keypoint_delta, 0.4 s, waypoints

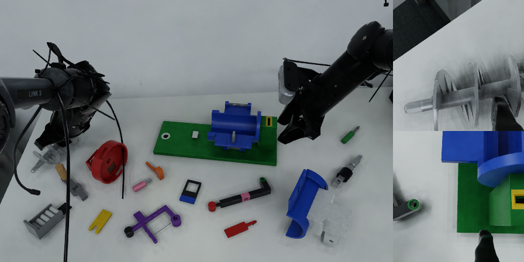R 153 480 463, -50 86 7, 16 1 99, 45. L -309 494 475, -54 79 28, 56 9 83, 22. Camera 547, -4 72 69, 100 5 0

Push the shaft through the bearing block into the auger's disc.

R500500500499500495501500504 L495502503497497500502498508
